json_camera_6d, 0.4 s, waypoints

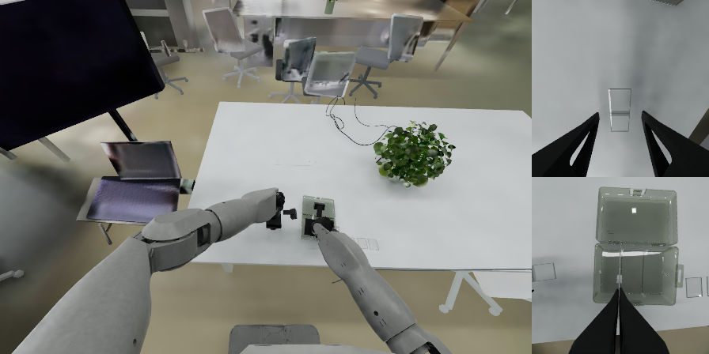R 214 228 916, 5 23 97, 99 13 -8, 1. L 33 216 976, -1 61 80, 0 80 -61, 63. Base. Camera 956, 1 -60 -80
{"right": {"position": [0.214, 0.228, 0.916], "rotation": [0.141, -0.966, 0.216, 0.989, 0.125, -0.083], "gripper": 0.001}, "left": {"position": [0.033, 0.216, 0.976], "rotation": [1.000, 0.004, 0.007, 0.001, 0.796, -0.606], "gripper": 0.063}, "base": [0.000, 0.000, 0.000]}

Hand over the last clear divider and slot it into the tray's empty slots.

{"right": {"position": [0.216, 0.227, 0.919], "rotation": [0.141, -0.966, 0.216, 0.989, 0.125, -0.083], "gripper": 0.000}, "left": {"position": [0.032, 0.215, 0.976], "rotation": [1.000, -0.003, 0.003, 0.004, 0.799, -0.601], "gripper": 0.064}, "base": [0.000, 0.000, 0.000]}
